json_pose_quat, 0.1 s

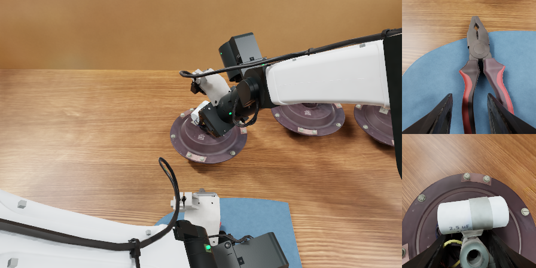R 442 -1 88, 42 45 -79, 75 -66 2, 38. L 186 13 43, 62 5 -79, 5 -100 -3, 37. Camera 1 -1 531, 67 3 -74, 3 -100 -1
{"right": {"position": [0.442, -0.001, 0.088], "rotation": [0.124, -0.861, -0.390, -0.302], "gripper": 0.038}, "left": {"position": [0.186, 0.013, 0.043], "rotation": [0.021, -0.945, -0.020, -0.327], "gripper": 0.037}}

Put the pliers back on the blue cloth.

{"right": {"position": [0.442, 0.000, 0.088], "rotation": [0.124, -0.861, -0.391, -0.302], "gripper": 0.028}, "left": {"position": [0.189, 0.016, 0.052], "rotation": [0.021, -0.936, -0.016, -0.351], "gripper": 0.036}}
